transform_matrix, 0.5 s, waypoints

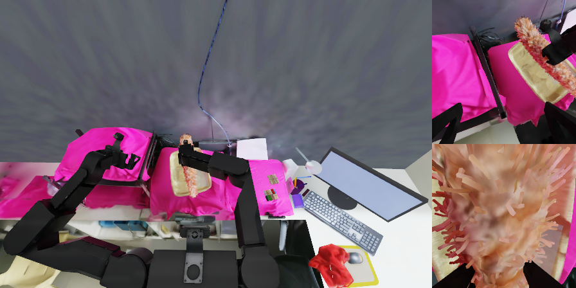R 539 92 370, 16 3 -99, 21 -98 1, 35. L 429 326 600, 66 -25 -71, -36 -93 0, 95. Camera -74 -65 1305, 63 0 -77, 1 -100 1
right matrix: 0.964 0.212 0.159 0.539 0.210 -0.977 0.028 0.092 0.161 0.006 -0.987 0.370; gripper: 0.035
left matrix: 0.660 -0.363 0.657 0.429 -0.260 -0.932 -0.253 0.326 0.705 -0.004 -0.710 0.600; gripper: 0.095

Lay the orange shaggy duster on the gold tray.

right matrix: 0.965 0.211 0.157 0.538 0.209 -0.977 0.028 0.092 0.159 0.006 -0.987 0.355; gripper: 0.015
left matrix: 0.661 -0.362 0.657 0.429 -0.259 -0.932 -0.253 0.326 0.704 -0.003 -0.710 0.600; gripper: 0.096
